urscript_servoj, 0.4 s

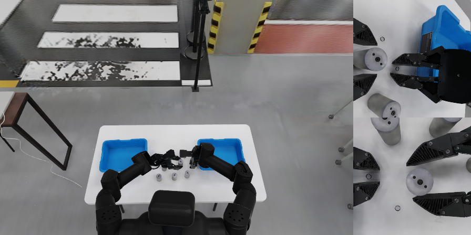R joints -58 -30 83 -75 -3 39 56, 483 -136 15, 0 18 -98, 100 1 0, 20. L joints -49 22 -80 -61 32 8 -32, 491 -57 35, 15 -75 -64, -98 -18 -1, 51. Camera -91 -1 1458, 56 -2 -83, -1 -100 1
servoj([-1.0116, -0.5275, 1.4541, -1.3111, -0.0547, 0.6787, 0.9809]) # right
rq_move(207) # right
servoj([-0.8593, 0.3869, -1.3896, -1.0727, 0.5634, 0.1441, -0.5616]) # left
rq_move(133) # left

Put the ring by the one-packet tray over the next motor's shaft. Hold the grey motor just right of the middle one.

servoj([-1.0155, -0.5301, 1.4531, -1.3117, -0.0551, 0.6757, 0.9869]) # right
rq_move(243) # right
servoj([-0.8610, 0.3805, -1.3892, -1.0617, 0.5653, 0.1492, -0.5700]) # left
rq_move(189) # left
